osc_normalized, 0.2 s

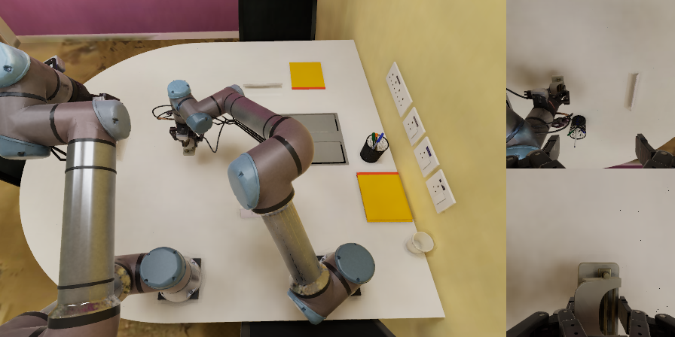R 534 279 89, -1 9 -100, 3 100 9, 50. L 380 429 476, 49 -1 -87, 3 100 0, 87. Camera -160 11 1043, 51 0 -86, -2 -100 -1

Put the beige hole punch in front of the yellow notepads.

[-0.140, -0.323, 0.007, -0.001, 0.001, -0.159, 0.77, 0.000, 0.000, 0.000, 0.000, 0.000, 0.000, -0.99]
